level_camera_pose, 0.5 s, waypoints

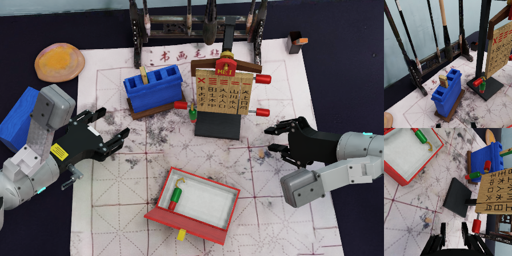R 146 714 302, -64 65 41, -25 -68 69, 25. L -143 696 323, 57 45 69, 76 3 -65, 51. Camera 808, 0 91 41, 100 0 0
R537678325436565541475432569025 L464674331557545569576503435051

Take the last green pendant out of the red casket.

R522683316448583523437445555026 L430670331536569563586502449052
